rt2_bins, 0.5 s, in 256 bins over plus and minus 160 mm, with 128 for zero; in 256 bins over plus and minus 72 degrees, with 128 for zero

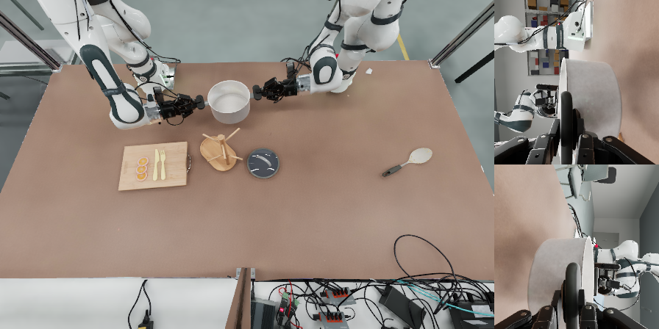R 245 -214 182, -40 89 -21, -17 16 97, 22. L 197 71 192, 1 -98 -22, 0 22 -98, 23. Camera 828 27 939, -34 -2 -94, 0 100 -2

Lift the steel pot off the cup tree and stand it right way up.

0 128 128 82 128 129 128 255 129 128 82 128 130 128 255
